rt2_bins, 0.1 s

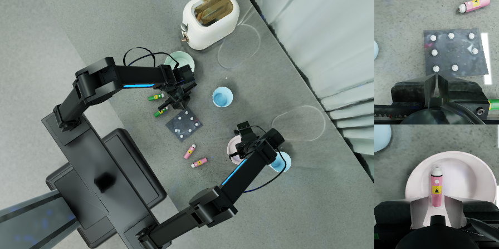R 483 -207 40, 2 8 -100, -97 26 0, 23. L 371 64 43, -2 -50 -86, -100 1 2, 3. Camera 304 -56 1131, 4 5 -100, 82 -58 0

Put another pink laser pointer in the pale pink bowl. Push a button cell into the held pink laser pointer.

0 125 129 141 128 128 131 186 128 128 128 128 128 128 246
